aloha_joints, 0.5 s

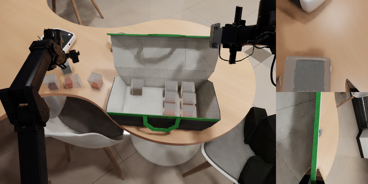R joints -3 109 113 -43 -30 -89, 533 -253 271, 68 44 -59, 67 -5 74, 5. L joints 4 144 137 -48 -8 -14, 619 392 66, 51 20 -84, 38 -93 0, 75. Camera 0 -1 704, 57 4 -82, 2 -100 -4
[0.074, 2.509, 2.382, -0.833, -0.133, -0.249, 0.85, -0.059, 1.898, 1.967, -0.745, -0.522, -1.560, 0.05]

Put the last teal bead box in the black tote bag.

[0.086, 2.604, 2.478, -0.821, -0.123, -0.239, 0.40, -0.059, 1.898, 1.967, -0.745, -0.522, -1.560, 0.00]
